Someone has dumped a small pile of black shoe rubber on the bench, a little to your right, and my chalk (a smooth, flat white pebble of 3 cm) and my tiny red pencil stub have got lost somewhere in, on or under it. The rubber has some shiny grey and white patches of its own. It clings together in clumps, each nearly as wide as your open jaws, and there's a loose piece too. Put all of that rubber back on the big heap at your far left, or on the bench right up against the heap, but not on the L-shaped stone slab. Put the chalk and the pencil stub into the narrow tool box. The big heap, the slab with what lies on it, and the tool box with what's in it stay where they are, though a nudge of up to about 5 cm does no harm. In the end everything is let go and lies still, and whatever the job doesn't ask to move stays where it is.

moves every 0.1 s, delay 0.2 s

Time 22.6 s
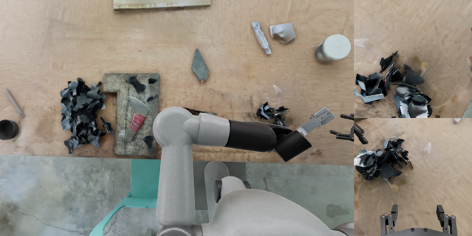C586 R649683252441571538556503583070e671635149 L596694241533594508562485423069e497623246

L505512501
L503511500
L503511500e502516495
L504513501e502519494
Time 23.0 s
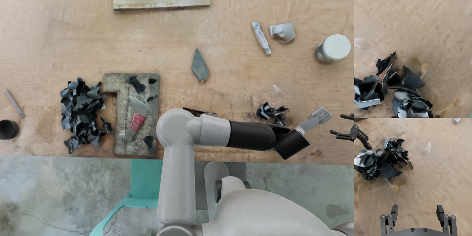C586 R649683252441571538556503583070e671635149 L597698241533594507562484423069e498628245

L504511499
L503504499499500499494
L501501500500500499494
L500500501500500500489
